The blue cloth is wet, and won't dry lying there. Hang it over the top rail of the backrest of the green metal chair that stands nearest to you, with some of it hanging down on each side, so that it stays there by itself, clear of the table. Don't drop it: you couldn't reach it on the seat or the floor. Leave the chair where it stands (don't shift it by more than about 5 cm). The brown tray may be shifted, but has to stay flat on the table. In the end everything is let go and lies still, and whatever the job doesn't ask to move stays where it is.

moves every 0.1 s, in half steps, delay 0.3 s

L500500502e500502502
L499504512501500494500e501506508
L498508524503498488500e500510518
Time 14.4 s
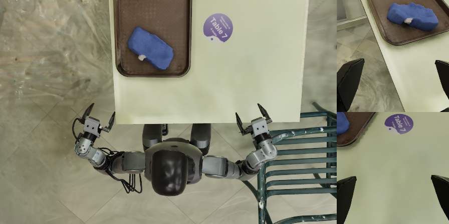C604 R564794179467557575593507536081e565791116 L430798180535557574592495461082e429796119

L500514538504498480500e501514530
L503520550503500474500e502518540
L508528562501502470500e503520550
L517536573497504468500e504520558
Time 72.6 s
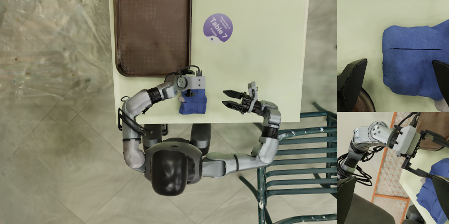C604 R542800190405508529516595526081e577774142 L517837196546587483500481402075e461778185

L500510498
L498510498
L498512496
L498512496
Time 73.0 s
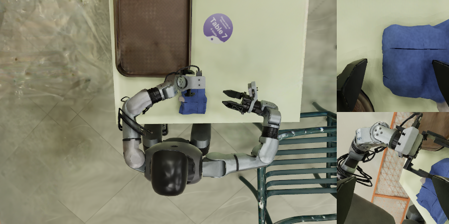C604 R542800190405508529516595526081e577774142 L517838196546587483500481402075e461778185

L498512496
L498512498
L498512498
L496512498
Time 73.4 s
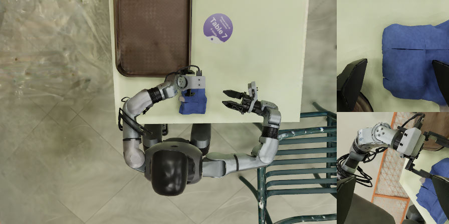C604 R542800190405508529516595526081e577774142 L518839196546587483500481402075e462779185

L496514498
L496516496
L494516497
L500500500500500500500
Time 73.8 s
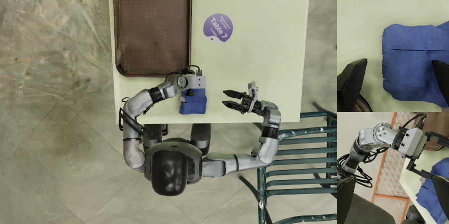C604 R542800190405508529516595526081e577774142 L518840196547587483499481402075e462780184

hold
hold
hold
L496506500
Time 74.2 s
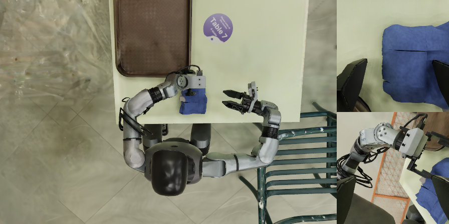C604 R542800190405508529516595526081e577774142 L518840196548586482499481402075e462780184

L496510500
L496514502
L496516500
L494516501
L492518499
L490520499
L488522499
L488524499
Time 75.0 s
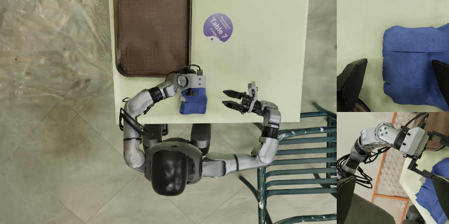C604 R542800190405508529516595526081e577774142 L519840196549585482498480402075e463780184

L486526499
L484528502501498506500
L484530502503498506500
L482532502503498508500
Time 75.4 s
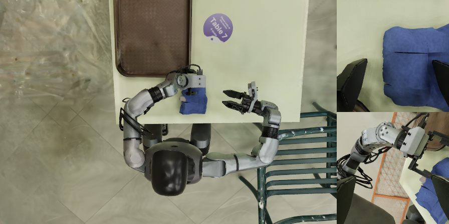C604 R542800190405508529516595526081e577774142 L519840196550584481498480402075e463781184

L482530500503498510500
L480532500503496510460
L480532500503496510460
L476534506505494512460
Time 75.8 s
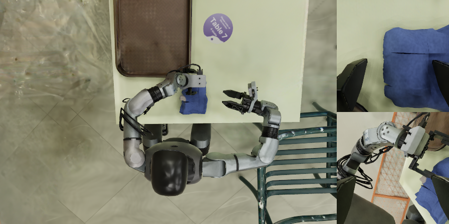C604 R542800190405508529516595526081e577774142 L520840197552583480496479402075e463781184

L471534507503494514460
L471534507503494514460
L470534505503494514460
L470534505505494514490
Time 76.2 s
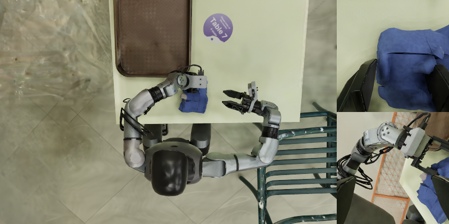C604 R542800190405508529516595526081e577774142 L521840196553582479495479402052e463781184

L470534505505494514490
L470534505503494514490
L470534505503494514490
L470534505504494516490
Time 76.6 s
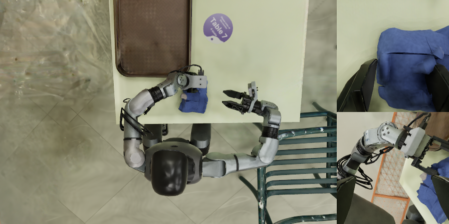C604 R542800190405508529516595526081e577774142 L521840196553582480494479402051e463781184

L470534505504494516490
L470522505503494514490
L470510505503494514490
L470500505503494514490
L472490505499492512490
L482482502499494508490
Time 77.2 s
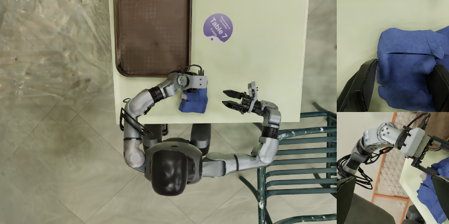C604 R542800190405508529516595526081e577774142 L521840196552583481494481402051e463781184

L492472499
L500476496
L504472496498502498490
L502470496500504498490
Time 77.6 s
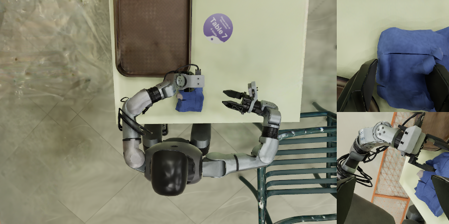C604 R542800190405508529516595526081e577774142 L516838198546587484500483402051e461778185

L502464496502506496490
L501464494502506496490
L503462494500506496490
L504462496500504498490
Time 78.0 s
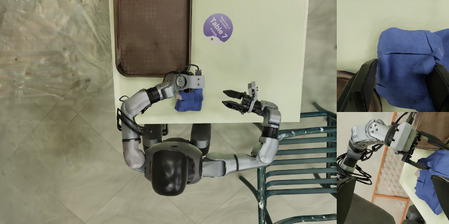C604 R542800190405508529516595526081e577774142 L516833198546587485498484401051e460775186

L502466496500504498490
L502466496502506498490
L502464496504508496490
L502462496504508496490
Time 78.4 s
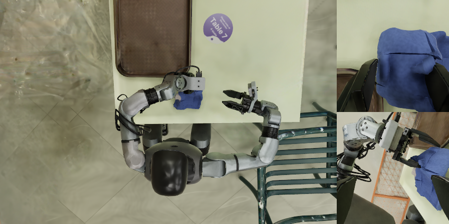C604 R542800190405508529516595526081e577774142 L516827198546587485495486401051e459772186

L499462494504510496490
L499462494504510496490
L500462496504510496490
L502466496504508496490
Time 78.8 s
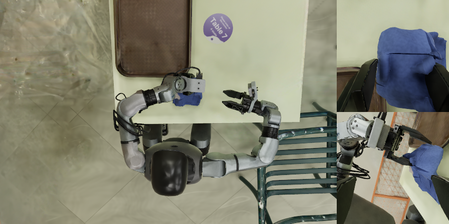C604 R542800190405508529516595526081e577774142 L516822198546588486491489401051e458768186

R494500503500500500491 L502466498506510495490
R488500503500500500491 L500466498506512495490
R482498504500500502495 L500466498508512495490
R482498504 L500468500508512495490
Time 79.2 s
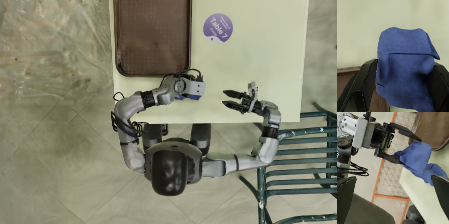C604 R542800190405508529516595526080e577774142 L516817197547587486485492401051e456765186

R484500504 L500470500508510495490
R486500503 L500472500506510495490
R488500501 L502482500504506498490
R486498503 L502482502506508497490
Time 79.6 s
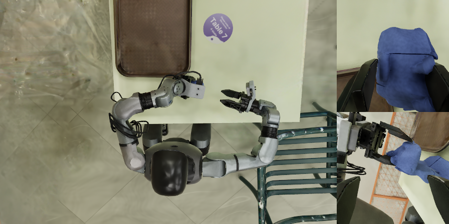C604 R540800191405509529517595526073e577774142 L515811197547587486478496403051e455761186

R484498504 L500482502508510495490
R482498504 L500480500508512495490
R482498504 L500482500508510495490
R482498504 L500484500506510497490
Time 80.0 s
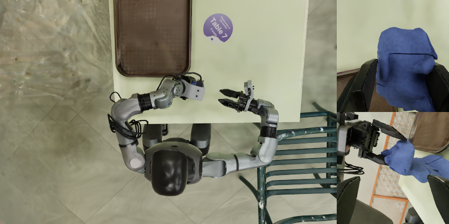C604 R538800191405509529517595526073e577775142 L515808197547587486473499404051e454759186

R484498504 L498486502506508497490
R486498501 L498488502506506497490
R488498501 L498490502506506497490
R488496501 L500492502504506498490
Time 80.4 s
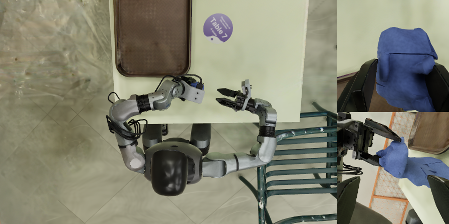C604 R536801192405509529517595526073e577775142 L515806197548587487468503405051e453758186

R488496501 L500492502504506498490
R486496503 L500494502504506498490
R488498503 L500494502506506497490
R488498501 L500494502506506497490
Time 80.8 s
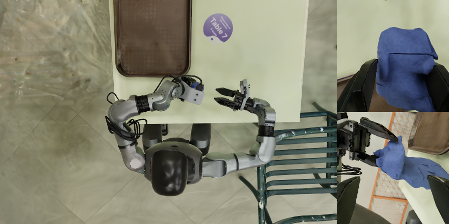C604 R535801192405509529517595526073e576776142 L515805197548587487464506407050e453757185

R488498501 L498492504506506497490
R486498501 L498492504504506498490
R488498501 L500494502504506498490
R488496499e496518496 L500494502506506497490
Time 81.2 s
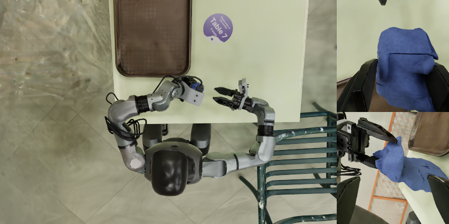C604 R533801193405509529517595526073e576777142 L515804197548587488462508408050e452757185

R488496501e494518497 L498494502506506497490
R490500501 L498494502504504498490
R496502498 L500494502
R496500498 L500496502
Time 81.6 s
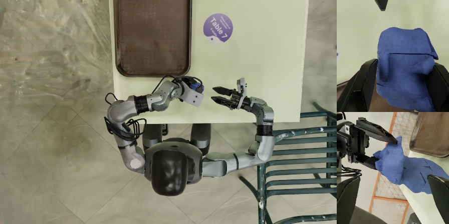C604 R532800194405507530515595526073e576778142 L514804197548587488458511410050e452757185

R496498498 L500496502
R496498498 L500496502
R496498498
hold
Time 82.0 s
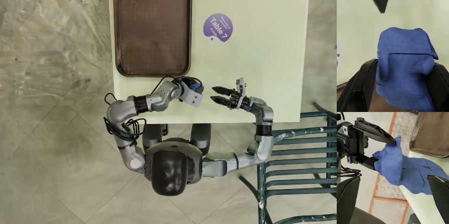C604 R531801194405508530516595526073e575779142 L514804197549587488458511410050e451757185

hold
R486502501502498502500
R476502504502498504500
R469504507502496504500
R471504507502496504500
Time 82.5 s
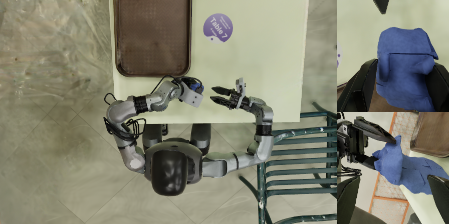C604 R530801194405508529515595526073e575780143 L514803197549587488457512410050e451757185

R470504505502496504495
R470504505502496504495
R468504505502496504500
R471504507502496504500
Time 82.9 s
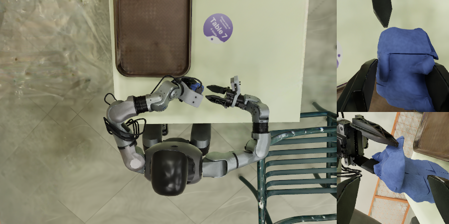C604 R525801195404505527513595528071e573783144 L514803197549587488457512410050e451757185

R472504505
R476502504
R478500504
R478498504e488518505
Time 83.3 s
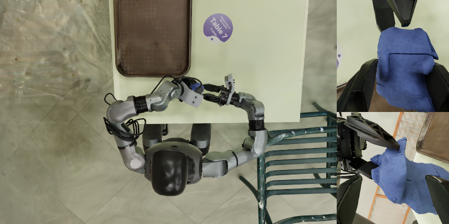C604 R520802196403502525510595530068e572785146 L514803197549586488457512410050e451757185

R478500504e486520503
R482500504
R488502501
R488500501500500500492
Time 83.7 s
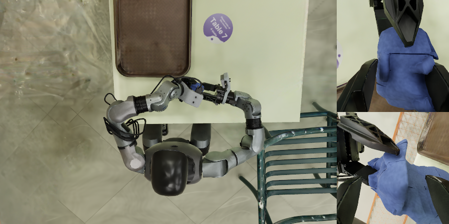C604 R516802197403501525509595530068e570788147 L514803197549586488457512410050e451757185

R486498501500498502492
R486496501
R488498501
R488500499
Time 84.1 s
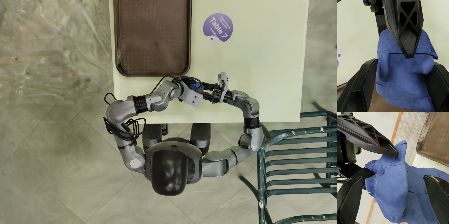C604 R515802198403503525510595529061e569789147 L514803197549586488457512410050e451757185

R488498501
R488498499
R486498499e488514501
R486498499e488516501
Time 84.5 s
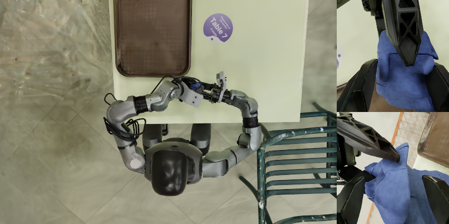C604 R513802198403503525510595530061e568790148 L514803197549586488457512410050e451757185

R488500501
R492500501
R488498499
R488498499
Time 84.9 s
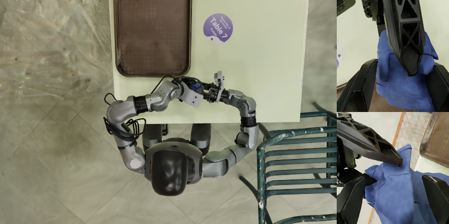C604 R511802198403502525509595529061e567792148 L514803197549586488457512410050e451757185

R488496499
R492496499502500500460
R494496499502500502460
R496498498502500502460
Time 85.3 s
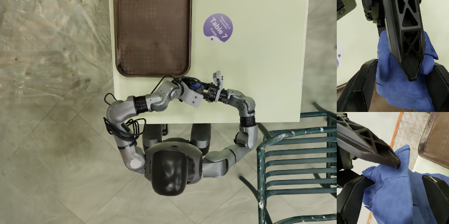C604 R510803199403503525510595529061e566792148 L514803197549586488457512410050e451757185

R498506498498500498472
R498506498498498498477
R498504498498498498478
R498504498498500498478
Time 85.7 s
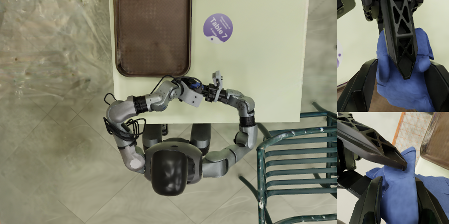C604 R510801199403501525509595531023e566793148 L514803197549587488457512410050e451757185

R500504498
hold
hold
hold
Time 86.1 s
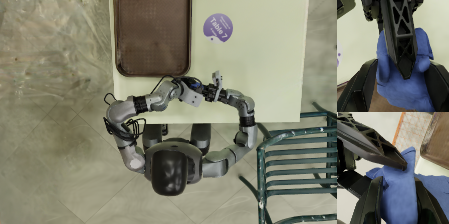C604 R510801199403501525509595530023e566793149 L514803197548587488457511410050e451757185

hold
L502500500500502500517
L502500500500502500517
L502500500500500500513
R500492502 L494502503
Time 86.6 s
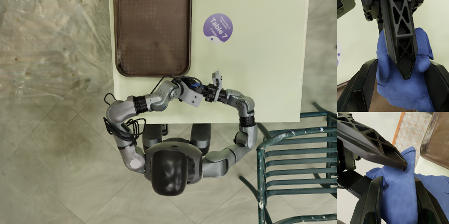C604 R510802199403502525510595530023e566793148 L514803197548587488457511410052e451757185

R500492502 L494502503
R500494502
R500496502
R500496502 L494490501
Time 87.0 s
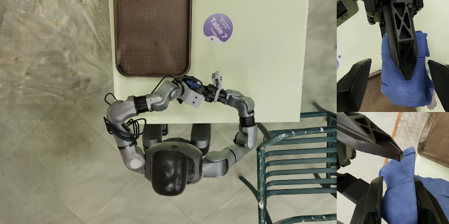C604 R510803198403503525511595529023e566793148 L515803197549587488457512411065e451756185

L490478501
L490470501
L490470501
L492478499
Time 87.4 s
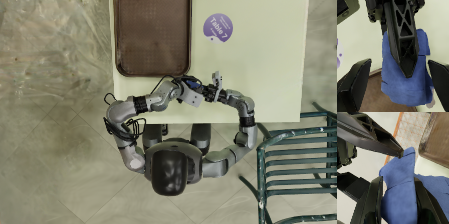C604 R510802198403503525510595529023e566793148 L514801198549587490458513410065e451755185

R502492502 L486480499
R506488503 L482480498
R508484503 L478478498
R510484503 L480478496
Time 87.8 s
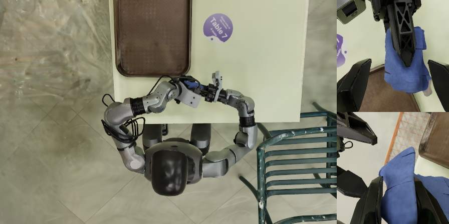C604 R510802199403503525510595530022e566792148 L512797198548587490457513411065e449753183

R510484503e496502504 L480476498
R510486503e494504505 L480478498
R510486503 L482480498
R508494501 L486486497
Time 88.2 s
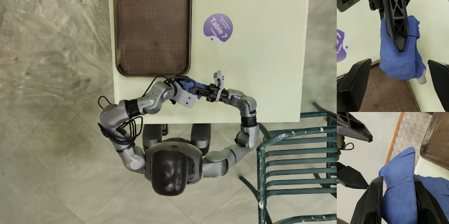C604 R511799199403503525510595530022e567791149 L508793199548587490458513410065e446751182

R506492501 L488486499
R506490501 L488486499
R506490503 L488486499
R506490501 L488488501
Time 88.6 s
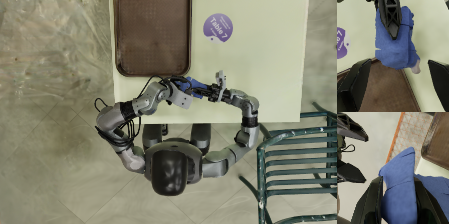C604 R512797200403503525510595530022e566792149 L505790199548587489458512410065e444749180

R506492501 L488490499
R506492501 L490490501
R504494502 L490490501
R504494502 L492490501
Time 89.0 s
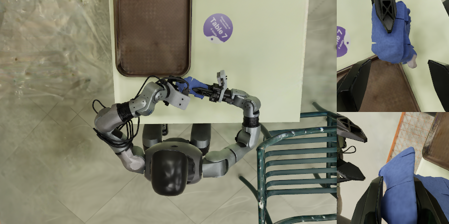C604 R513795200403503525510595530022e567791150 L502787198549587489457512410065e442748179

R504494502 L492492503
R504494502 L492494503
R504496502e494504505 L492494503
R504496502e494504505 L494494503
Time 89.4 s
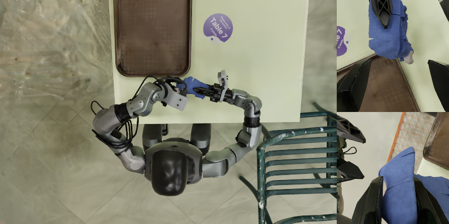C604 R514794200403503525510595530022e567790150 L501785198549587488457512410065e441748178

R504498502 L494494503
R504500502 L494494503
R504498502 L494494505
R504498502 L494494505
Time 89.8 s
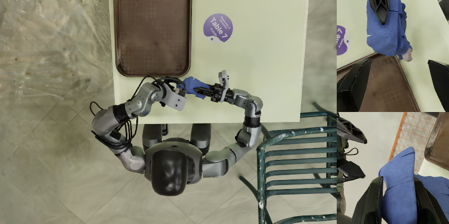C604 R515793200403502525510595530022e567790150 L500784198549587488457512410065e440747178

R504498502 L492494505
R502496502 L492494505
R502496502 L494496503
R504496502 L494496503
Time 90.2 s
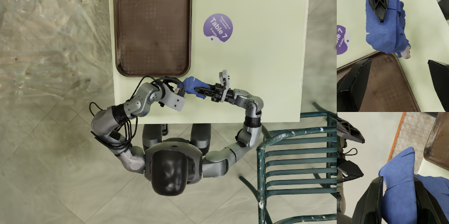C604 R515793200403503525510595530022e567790151 L499783198549587488457512410065e440747177

R504496502 L494496503
L496498502
hold
hold
